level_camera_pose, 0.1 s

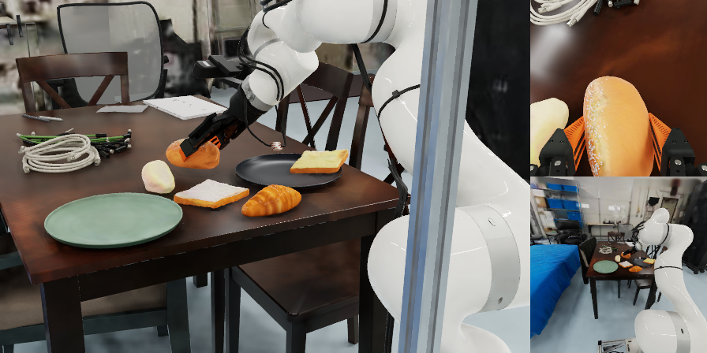R -164 454 1509, -62 66 43, 63 8 78, 71. Camera 508, 0 32 95, 100 0 0
R459613627438566543563508578071

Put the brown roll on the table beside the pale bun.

R459616627439567542563509577031
